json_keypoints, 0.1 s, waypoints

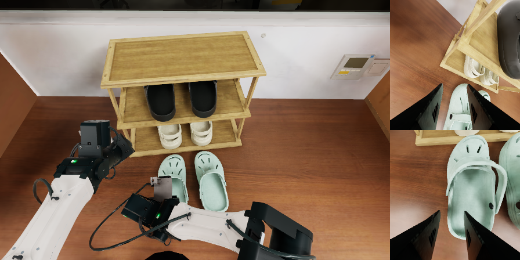R 227 120 60, 55 13 -82, 13 -99 -7, 42. L 359 247 189, 69 0 -72, 43 -80 42, 42. Camera -11 9 786, 59 1 -80, 2 -100 0
{"right": {"points": [161.3, 104.5, 158.8, 223.4, 150.8, 62.0, 231.6, 89.3, 57.9]}, "left": {"points": [275.3, 246.7, 274.9, 372.1, 221.8, 201.6, 345.2, 271.5, 175.6]}}

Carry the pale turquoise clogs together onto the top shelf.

{"right": {"points": [135.4, 2.8, 176.7, 206.6, 50.2, 87.0, 217.6, -10.6, 84.9]}, "left": {"points": [262.5, 241.3, 264.7, 359.1, 216.1, 191.0, 332.3, 266.3, 165.2]}}
